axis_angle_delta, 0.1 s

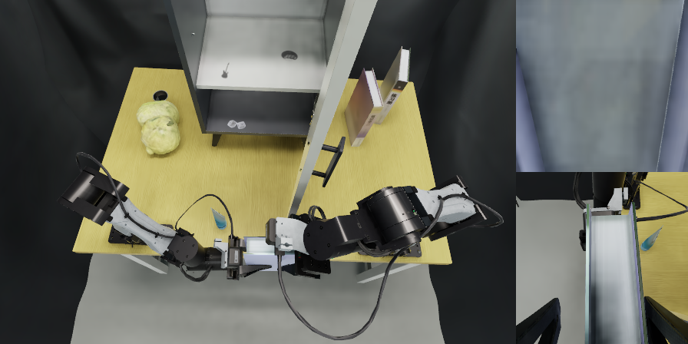R -108 -33 374, -4 63 -77, 100 4 -3, 66. L -98 -1 240, 4 -99 13, -100 -4 -2, 36. Camera -232 18 997, 43 1 -90, 4 -100 1

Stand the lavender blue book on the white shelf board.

right position: 0.8 -2.4 -2.1; rotation: -0.96 -0.27 0.05 8.2; gripper: 6.6
left position: 0.0 0.3 0.5; rotation: -0.95 0.32 -0.07 1.4; gripper: 0.0
